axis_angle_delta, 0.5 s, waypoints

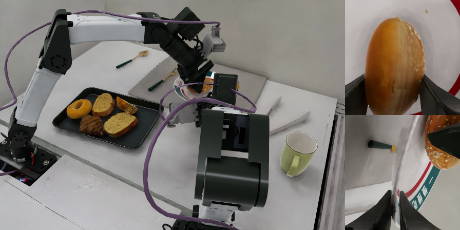R 344 -159 153, 64 57 -52, 39 34 85, 6. L 399 -88 169, 46 -48 -75, -73 -68 -1, 40. Camera -313 -374 709, 66 35 -66, 47 -88 0

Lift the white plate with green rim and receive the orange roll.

right gripper: 0.0
left position: 0.3 -0.7 0.0; rotation: -0.55 -0.35 -0.76 2.4; gripper: 7.2
